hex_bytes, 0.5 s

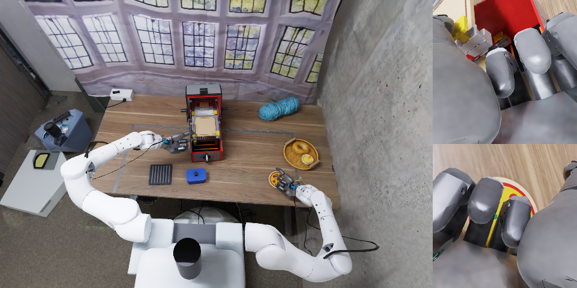R 367 1292 589, -68 17 71, -12 -99 12, 53, tips -50 -133 238, -48 -199 239, -15 -137 142, 7 -135 145, 23 -142 130. L -98 1149 733, 97 0 25, 0 100 -1, 49, tips -42 135 233, -40 195 234, -12 139 145, 10 140 147, 28 145 133. Camera 1350, 2 86 52, 100 -2 0

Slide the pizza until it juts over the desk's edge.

8727A07A780F80980867D80080080080080080080080080080080080080080080080080080080080080073B800800800800800800800800800800800800800800800
